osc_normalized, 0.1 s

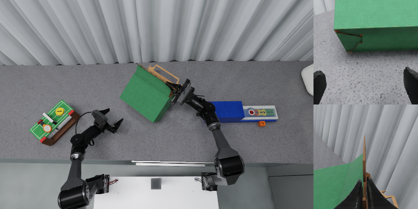R 435 -74 253, 63 78 -2, 74 -60 30, 2. L 332 212 104, 71 -57 -41, -63 -77 -2, 90. Camera -1 -4 1056, 38 -1 -92, -3 -100 0

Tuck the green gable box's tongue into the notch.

[-0.044, 0.017, 0.014, -0.037, -0.048, 0.016, 1.00, 0.032, 0.045, 0.025, 0.017, -0.026, 0.056, -0.81]
